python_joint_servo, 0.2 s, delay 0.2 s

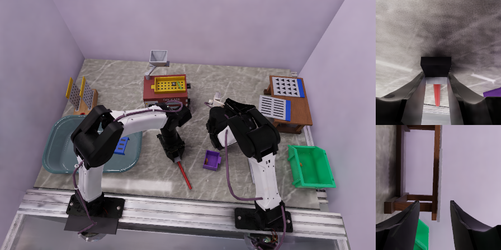R joints 29 129 53 73 76 -90, 417 -266 100, 69 -73 -1, 5 3 100, 39. L joints -43 116 77 -54 7 -73, 216 31 16, -10 -6 -99, 50 -87 0, 25. Camera -104 -37 849, 49 3 -87, 7 -100 1
right.servo_j([0.505, 2.251, 0.920, 1.271, 1.333, -1.573])
right.gripper.move(0.039)
left.servo_j([-0.746, 2.019, 1.350, -0.946, 0.117, -1.266])
left.gripper.move(0.025)

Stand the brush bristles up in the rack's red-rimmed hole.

right.servo_j([0.492, 2.241, 0.909, 1.324, 1.313, -1.571])
right.gripper.move(0.040)
left.servo_j([-0.711, 1.924, 1.434, -1.085, 0.116, -1.229])
left.gripper.move(0.000)
